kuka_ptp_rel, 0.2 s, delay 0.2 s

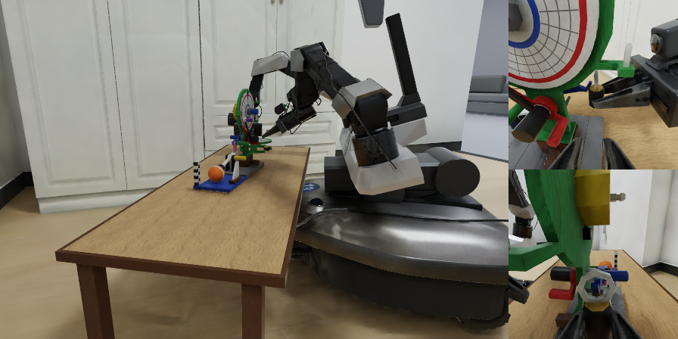R joints 5 134 -76 10 73 -87, 370 -132 412, -7 96 -25, 100 7 0, 22. L joints -72 149 -96 -14 67 -37, 291 -122 422, 85 1 -53, 1 -100 0, 20. Camera 76 1048 600, 21 -95 -25, -98 -21 0

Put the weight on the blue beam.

R: PTP_REL {A1 0.75, A2 0.88, A3 0.42, A4 -3.39, A5 -0.28, A6 2.22}
R: GRIP(0.0)
L: GRIP(20.2)
